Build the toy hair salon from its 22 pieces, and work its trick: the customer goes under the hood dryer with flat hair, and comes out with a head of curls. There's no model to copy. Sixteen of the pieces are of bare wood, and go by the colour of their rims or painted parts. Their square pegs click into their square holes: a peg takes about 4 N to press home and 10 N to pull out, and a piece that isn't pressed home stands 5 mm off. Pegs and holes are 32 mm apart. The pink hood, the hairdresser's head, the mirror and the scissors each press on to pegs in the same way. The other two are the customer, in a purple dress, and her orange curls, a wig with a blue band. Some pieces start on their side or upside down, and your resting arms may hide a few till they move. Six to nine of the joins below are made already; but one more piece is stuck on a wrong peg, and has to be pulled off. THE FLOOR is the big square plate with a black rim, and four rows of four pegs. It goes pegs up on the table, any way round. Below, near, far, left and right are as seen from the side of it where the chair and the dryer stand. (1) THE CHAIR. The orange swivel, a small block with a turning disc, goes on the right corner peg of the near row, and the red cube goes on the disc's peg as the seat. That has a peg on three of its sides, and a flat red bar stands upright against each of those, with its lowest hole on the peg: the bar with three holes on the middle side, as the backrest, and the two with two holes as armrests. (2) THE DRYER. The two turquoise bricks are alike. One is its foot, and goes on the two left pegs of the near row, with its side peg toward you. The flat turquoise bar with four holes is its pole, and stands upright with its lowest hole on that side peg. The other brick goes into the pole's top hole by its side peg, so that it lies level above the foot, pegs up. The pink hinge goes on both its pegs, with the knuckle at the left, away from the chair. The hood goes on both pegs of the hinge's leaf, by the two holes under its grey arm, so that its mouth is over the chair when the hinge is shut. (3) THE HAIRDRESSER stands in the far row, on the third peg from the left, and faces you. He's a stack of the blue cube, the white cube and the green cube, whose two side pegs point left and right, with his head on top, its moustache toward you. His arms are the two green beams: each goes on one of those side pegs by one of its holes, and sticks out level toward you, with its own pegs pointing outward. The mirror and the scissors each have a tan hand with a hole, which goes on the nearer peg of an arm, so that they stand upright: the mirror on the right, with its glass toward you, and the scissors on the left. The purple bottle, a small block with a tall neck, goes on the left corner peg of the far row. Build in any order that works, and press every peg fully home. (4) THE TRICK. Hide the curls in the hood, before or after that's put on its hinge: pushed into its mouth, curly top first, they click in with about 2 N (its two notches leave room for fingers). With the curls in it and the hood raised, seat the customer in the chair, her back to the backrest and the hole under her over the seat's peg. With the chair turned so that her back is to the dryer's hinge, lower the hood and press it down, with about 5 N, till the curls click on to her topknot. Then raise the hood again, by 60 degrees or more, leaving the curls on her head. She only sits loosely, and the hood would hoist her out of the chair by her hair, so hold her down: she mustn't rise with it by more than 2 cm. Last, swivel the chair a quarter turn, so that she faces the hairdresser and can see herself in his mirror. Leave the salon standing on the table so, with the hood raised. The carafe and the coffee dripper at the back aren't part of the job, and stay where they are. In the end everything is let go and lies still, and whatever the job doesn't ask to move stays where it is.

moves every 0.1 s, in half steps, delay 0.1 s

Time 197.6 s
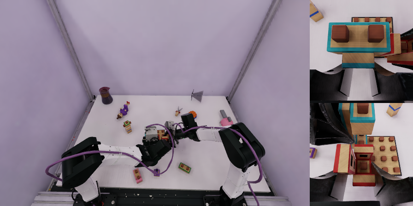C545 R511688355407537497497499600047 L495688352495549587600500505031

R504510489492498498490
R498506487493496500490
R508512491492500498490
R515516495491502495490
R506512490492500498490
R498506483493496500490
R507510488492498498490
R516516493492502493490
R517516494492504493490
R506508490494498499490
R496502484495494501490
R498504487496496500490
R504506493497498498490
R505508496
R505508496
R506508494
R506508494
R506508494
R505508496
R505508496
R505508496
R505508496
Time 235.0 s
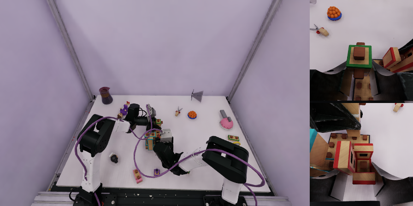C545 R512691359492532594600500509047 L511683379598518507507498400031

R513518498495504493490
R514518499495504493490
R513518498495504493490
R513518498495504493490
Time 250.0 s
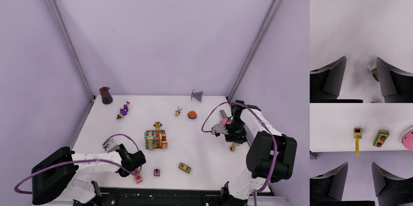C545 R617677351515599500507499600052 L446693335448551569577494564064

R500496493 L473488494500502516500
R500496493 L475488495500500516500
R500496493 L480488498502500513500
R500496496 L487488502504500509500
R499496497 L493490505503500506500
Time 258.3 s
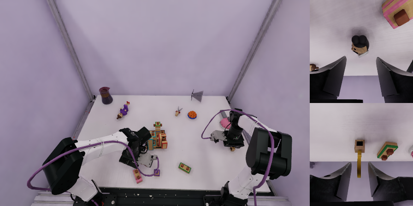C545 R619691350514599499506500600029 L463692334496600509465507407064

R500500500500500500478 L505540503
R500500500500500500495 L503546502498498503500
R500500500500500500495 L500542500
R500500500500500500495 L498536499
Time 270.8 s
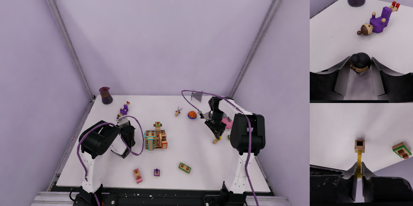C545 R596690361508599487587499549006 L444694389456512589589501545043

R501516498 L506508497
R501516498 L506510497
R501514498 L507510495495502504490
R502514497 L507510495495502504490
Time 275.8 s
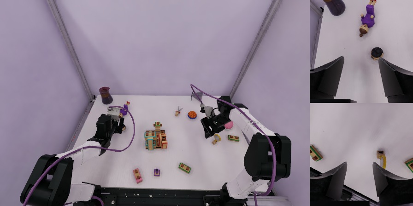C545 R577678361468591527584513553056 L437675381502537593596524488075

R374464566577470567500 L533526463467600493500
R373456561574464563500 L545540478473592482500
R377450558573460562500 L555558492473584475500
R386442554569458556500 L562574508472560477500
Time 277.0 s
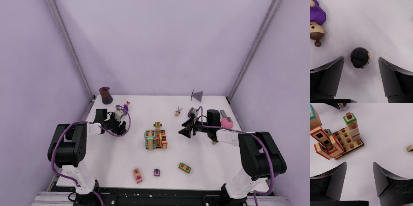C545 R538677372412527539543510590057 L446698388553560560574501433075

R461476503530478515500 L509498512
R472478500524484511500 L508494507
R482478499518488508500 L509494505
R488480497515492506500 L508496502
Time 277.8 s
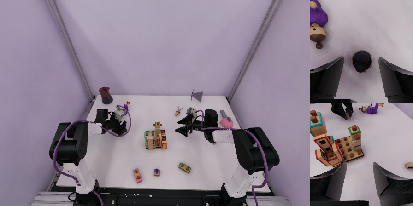C545 R533674374408517535535502594057 L446698389553559561575502434075

R491492495507494504500 L509498501
R491494495508494502500 L507498500
R492494493508494502500 L507498500
R492494493508494502500 L507498500
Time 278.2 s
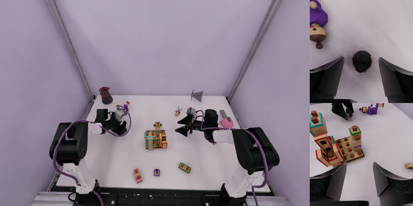C545 R533674374408516535535501594057 L446698389553559561575502434075

R492494493508494502500 L507498500
R492494493508494502500 L507498500
R494494494506494501500 L507498500
R492494493508494502500 L507498500
R493494496506494501500 L507500500
R493496496506496501500 L505500499
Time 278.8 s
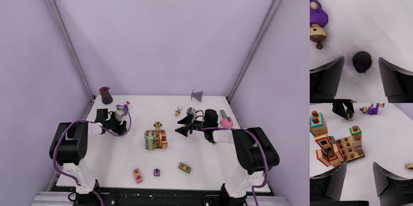C545 R533674374407516534535501594057 L447698390553559561575501434075

R495494497506496501500 L504500498
R495496497506496501500 L504498498
R495496497506496501500 L504498498
R495496497506496501500 L504498498
R497496498506496501500 L504498498
R495494497506496501500 L504498498
R497496498505496503500 L504498498
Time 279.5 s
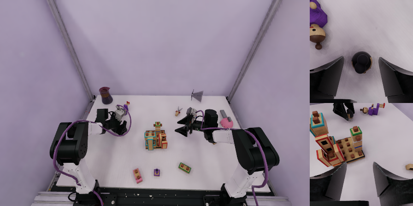C545 R533674374407516534534501594057 L447698390553559561575501434075

R497498498 L503498499
R497498498
hold
R498498496
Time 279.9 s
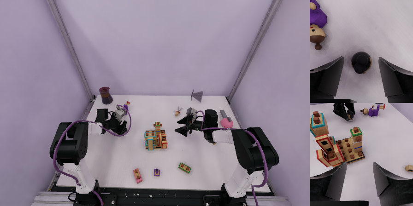C545 R533674374407515533534500594057 L447698390553559561575501434075

R498498496
L501500498501500498460
L501500498500500500460
L501500498500500500460
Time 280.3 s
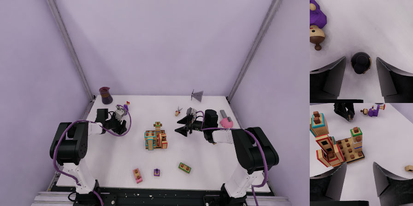C545 R533674374407515533533499594057 L447698390554558561575500433053

L501502498500500500460
L498502499500500500460
L498502499500500500460
hold
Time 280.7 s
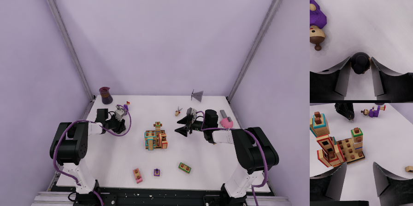C545 R532673373407514533533499594057 L448698390554558561575500433041

hold
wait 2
L501486498
L501472498
L515448497500498500490
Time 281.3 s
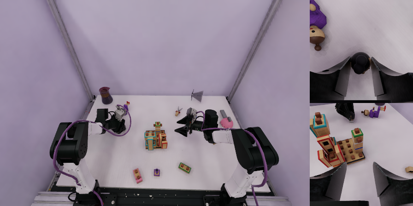C545 R532673373406514532533499595057 L448698390554558561575500433041

L527426497502494501490
L561408494505484503490
L585400493509474505490
L586412492508466502490
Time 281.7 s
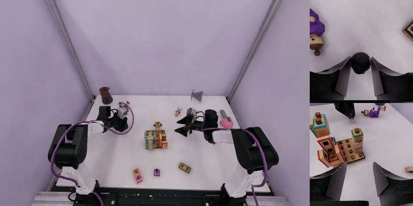C545 R532673373406514532533499595057 L455691389555558561574500433041

L570428494506462501490
L548440500505458499490
L513454510506462501490
L520446509508464498490
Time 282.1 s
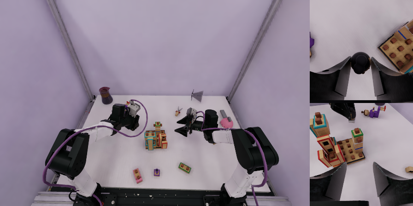C545 R532673373406514532533499595057 L472683386550557565579501438041

L530434508512464495490
L544424507514464492490
L559418502512466491490
L556418502509462492490
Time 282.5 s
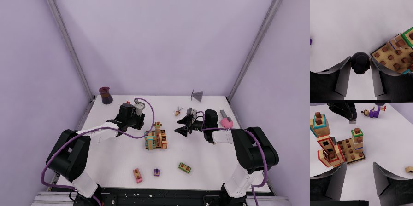C545 R532673373406514532533499595057 L481678385545555571584500447041

L538428506506462494490
L534436506502458497490
L534448501495456501490
L518468501494462503490
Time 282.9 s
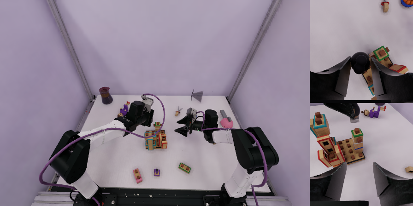C545 R532673373406514532533499595057 L494667384541551576589497455041

L516478500491462508490
L508490493487462511490
L501490498489466512490
L500488500493468512490
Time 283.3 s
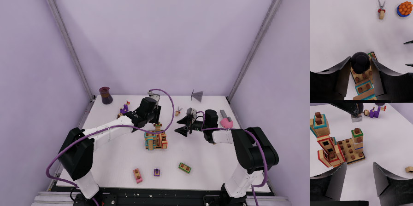C545 R532673373406514532533499595057 L502662384532554578593495465041

L496492495495470513490
L497492498496472514490
L488494500497476512490
L481502501500478512490
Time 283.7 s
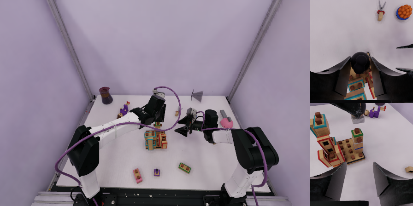C545 R532673373406514532533499595057 L507660383526557578596496471041

L477508503501480510490
L481512505501482510490
L482510508504482509490
L482508508505484507490
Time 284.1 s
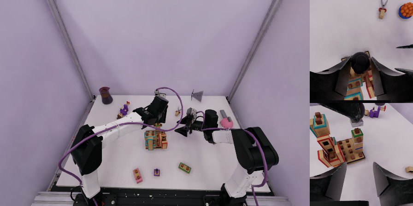C545 R532673373406514532533499595057 L508662382522559578597497475041

L480506507505486507490
L480506507506488506490
L479506509506488506490
L478506510506488506490
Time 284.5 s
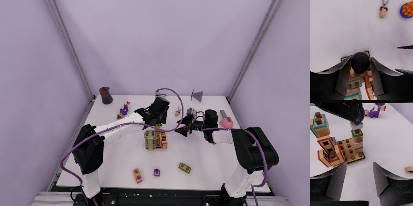C545 R532673373406514532533499595057 L508663382521559578597498476041

L477506508505488507490
L477506508505488507490
L477506508505488507490
L477506508505488507490
L477506508505488507490
L477506508505488507490
L480506507505490507490
L485506505504492505490
L491502504503494502490
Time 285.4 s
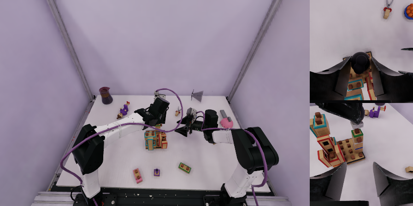C545 R532673373406514532533499595057 L506664382516559579598500479041

L495498504
L496498502
L498498503
hold
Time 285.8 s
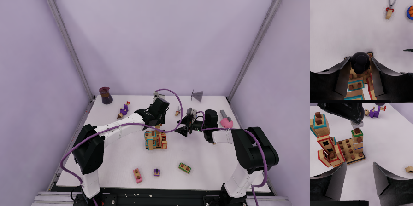C545 R532673373406514532533499595057 L506664383515558580598501481041

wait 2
L500504500501500498490
L501510498502500497490
L502514497
L501510498
L504500500
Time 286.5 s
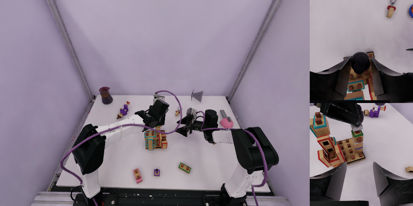C545 R532673373406514532533499595057 L505667382515558580598501481041

L505496503503500495490
L504496500
L503496499
L503498499
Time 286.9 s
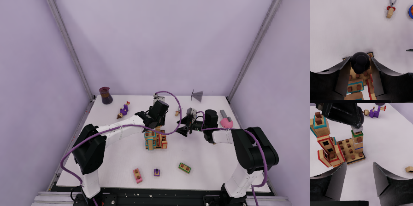C545 R532673373406514532533499595057 L506667383515558580598500482041

hold
L503498499
L501502498
L499508497
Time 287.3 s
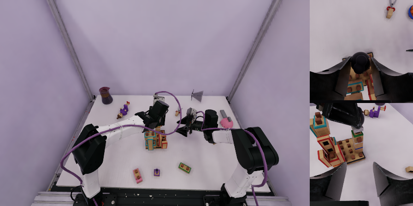C545 R532673373406514532533499595057 L506668383515557581598500482041

L500512496499502502490
L499516495
L498518492
L498518492495502501490
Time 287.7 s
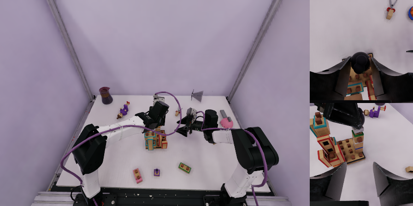C545 R532673373406514532533499595057 L506668383515556582598500482041

L498518492494504503490
L497518489494504503490
L497518489494504503490
L497518489494504503490
L497518489494504503490
L497518489494504503490
L497518489494504503490
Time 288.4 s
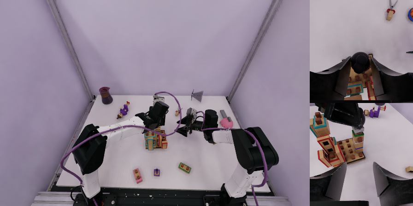C545 R532673373406514532533499595057 L506668383515555582599499483041

L497518489494504503490
L498518487491504504490
L498518487491504504490
L498518487493504505490
L494512487493504505490
L488508484493502508490
L482510483492502509490
L479514481490502513490
L474516481490502513490
L476512482490502513490
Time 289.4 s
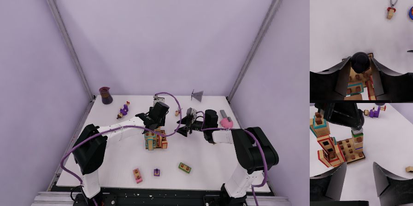C545 R532673373406514532533499595057 L506668383514556582598500483041

L476522477488502514490
L477530473486504517490
L476538470483504518490
L475542467480504519490
L472548465479504520490
L471552462478506522490
L469558461475506523490
L468564459475506523490
L468564459475506523490
L468564459475506523490
L471556462475506523490
L470554464476506521490
